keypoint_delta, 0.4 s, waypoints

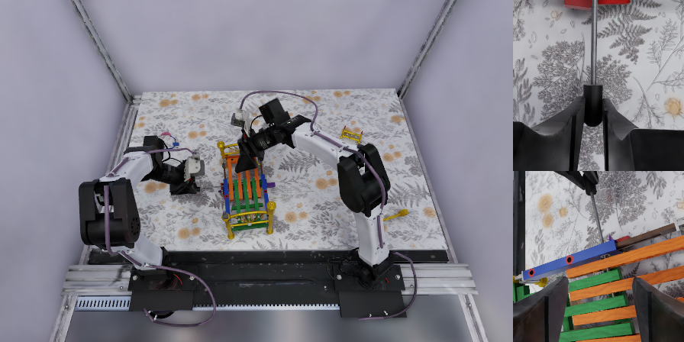R -70 806 503, -87 48 -14, 10 44 89, 53. L -222 884 456, 70 71 9, 13 0 -99, 15. Camera 949, -2 86 51, 100 2 0

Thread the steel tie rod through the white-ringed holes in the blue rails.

R500500500500498496500502504 L504500500499500515503500486
